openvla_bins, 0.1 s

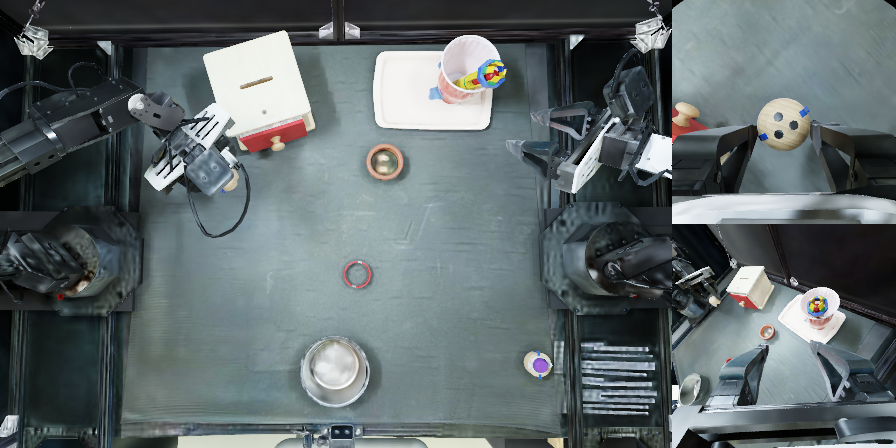R 279 -137 654, -70 -40 59, 67 -64 37, 61. L -190 -81 745, 31 36 88, -68 73 -6, 40. Camera 849, -1 -8 -100

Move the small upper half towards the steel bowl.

130 136 126 119 124 129 255 138 132 131 129 129 138 0
